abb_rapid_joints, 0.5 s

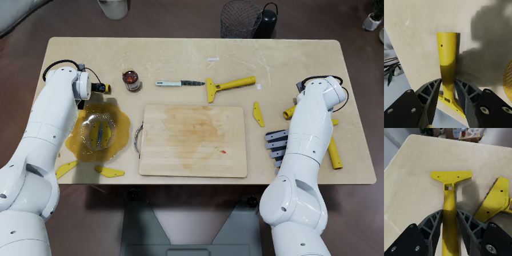R joints -43 -89 117 -47 36 42 -51, 609 -380 27, 40 -27 -88, -82 -54 -20, 25. L joints 37 -56 -39 -44 42 11 -51, 622 416 26, 46 24 -85, -88 0 -48, 24. Camera 154 11 851, 38 1 -93, 6 -100 2
T_ROB_R: MoveAbsJ [-43.5,-88.7,117.3,-46.9,36.2,42.0,-51.2], vmax, fine, tool0;
T_ROB_R: g_MoveTo 24.7;
T_ROB_L: MoveAbsJ [36.7,-55.7,-39.0,-43.6,42.3,10.7,-50.8], vmax, fine, tool0;
T_ROB_L: g_MoveTo 24.3;

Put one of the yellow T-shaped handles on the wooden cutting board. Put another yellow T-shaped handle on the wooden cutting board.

T_ROB_R: MoveAbsJ [-42.6,-90.8,119.2,-53.4,37.3,47.0,-56.6], vmax, fine, tool0;
T_ROB_R: g_MoveTo 16.2;
T_ROB_L: MoveAbsJ [35.6,-52.2,-39.8,-50.6,42.1,12.4,-56.1], vmax, fine, tool0;
T_ROB_L: g_MoveTo 16.0;
